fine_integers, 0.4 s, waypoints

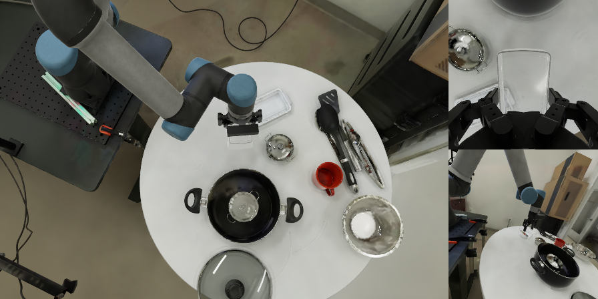R 529 82 132, 1 0 -100, -88 -48 -1, 76. Camera 624 -240 1179, -10 21 -97, 91 41 0
52926,8198,13172,-26974,15989,-169,7587

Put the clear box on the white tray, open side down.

58228,19613,13064,-26234,17279,-8,3601
